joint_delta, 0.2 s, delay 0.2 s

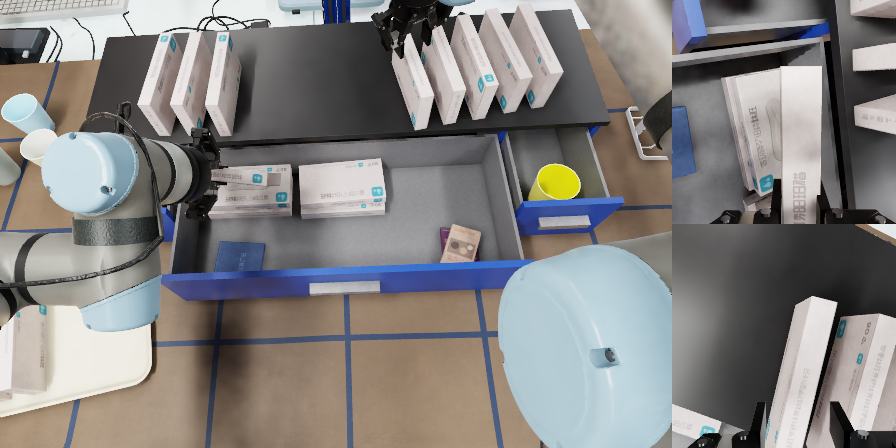R joints 100 -55 53 -95 -95 -14, 735 -132 278, 12 -6 -99, 40 -91 10, 45. L joints -93 -90 -123 -26 86 -84, 545 191 211, 50 -9 -86, 85 -15 51, 21. Camera 177 -20 808, 41 4 -91, -2 -100 -5

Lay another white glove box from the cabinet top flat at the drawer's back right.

R492527448557517559499 L480448495578535445489
